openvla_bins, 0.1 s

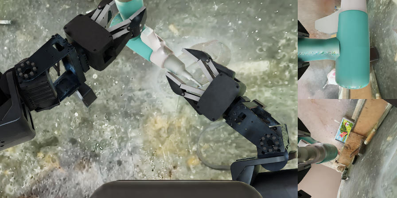R 59 -63 703, -72 -61 33, -56 79 25, 47. L -31 -159 664, 68 -66 32, -74 -59 34, 42. Camera 857, -6 -21 -98

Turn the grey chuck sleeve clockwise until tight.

128 128 129 160 154 112 116 128 128 128 128 128 128 0
